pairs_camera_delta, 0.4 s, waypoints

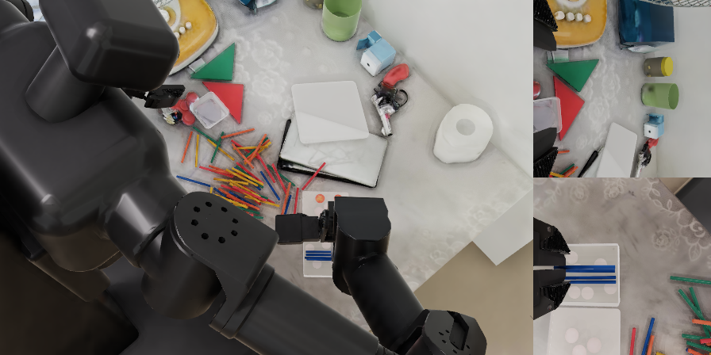R 140 154 1287, -1 36 93, 1 -93 36, 4. L -183 -215 1335, 69 -19 70, 54 77 -33, 82. Camera 1307, 0 -36 -93

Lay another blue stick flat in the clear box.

R: position x=+2 y=+1 z=+0 rotation rx=+0.1 ry=+0.3 rz=-0.1 grip=-4
